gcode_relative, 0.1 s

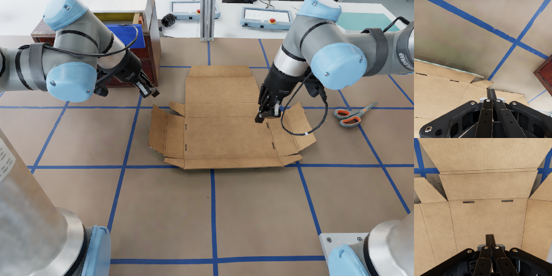R 423 -140 75, 0 21 -98, -100 -2 0, 0. L 505 164 102, 31 -39 -87, 89 44 12, 0. Camera -78 32 577, 65 -3 -76, -2 -100 2

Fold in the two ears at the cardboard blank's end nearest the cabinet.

T1 G91 G1 X0.0 Y0.0 Z0.0 A0.0 B0.0 C0.0 S0.0
T2 G91 G1 X-0.4 Y0.2 Z0.1
